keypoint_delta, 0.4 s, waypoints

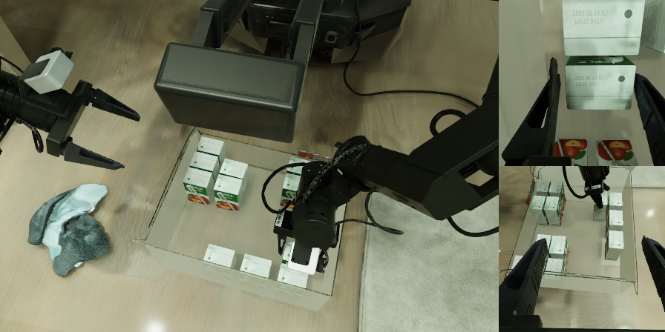R -183 447 316, 90 41 -17, -19 0 -98, 80. L 92 681 224, -8 95 -32, -96 1 26, 59. Camera 768, 0 86 52, 100 0 0

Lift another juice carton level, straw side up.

R500500500501500504500500496 L483448529505501502496501505
